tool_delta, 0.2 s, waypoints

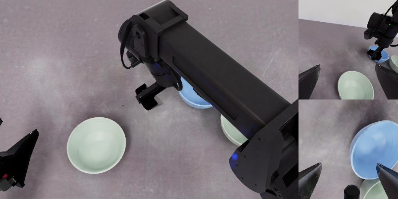R 69 519 314, 31 94 13, 83 -33 45, 89. L -224 381 154, 44 30 85, 89 -29 -36, 89. Camera 604, 0 87 49, 100 0 0

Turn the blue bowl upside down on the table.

R501502509500501500460
